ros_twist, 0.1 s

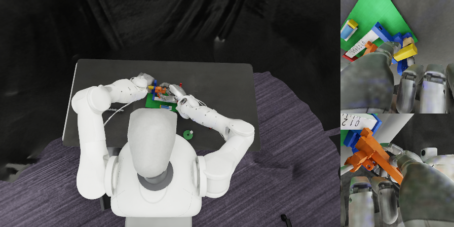R 483 -5 105, 16 86 -49, -99 15 -5, 13, tips -35 -88 193, -34 -107 192, -17 -77 100, 3 -78 93, 23 -84 83. L 528 55 64, 1 1 -100, 100 -9 1, 27, tips -45 77 197, -42 111 197, -20 75 101, 1 77 96, 18 80 85. Camera -9 -42 1240, 30 -2 -95, -2 -100 1

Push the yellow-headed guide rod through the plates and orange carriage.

right_twist: {linear: {x: 0.000, y: 0.000, z: 0.000}, angular: {x: 0.00, y: 0.00, z: 0.00}}
right_gripper: {position: 0.030}
right_thumb: {thumb_x: -0.032, thumb_y: 0.061, thumb_z: 0.032}
right_index: {index_x: -0.019, index_y: -0.063, index_z: 0.025}
right_middle: {middle_x: 0.000, middle_y: 0.000, middle_z: 0.000}
right_ring: {ring_x: 0.000, ring_y: 0.000, ring_z: 0.000}
right_little: {little_x: 0.000, little_y: 0.000, little_z: 0.000}
left_twist: {linear: {x: -0.008, y: -0.020, z: 0.001}, angular: {x: -0.03, y: 0.00, z: -0.03}}
left_gripper: {position: 0.029}
left_thumb: {thumb_x: 0.000, thumb_y: 0.000, thumb_z: 0.000}
left_index: {index_x: 0.000, index_y: 0.000, index_z: 0.000}
left_middle: {middle_x: 0.000, middle_y: 0.000, middle_z: 0.000}
left_ring: {ring_x: 0.000, ring_y: 0.000, ring_z: 0.000}
left_little: {little_x: 0.000, little_y: 0.000, little_z: 0.000}
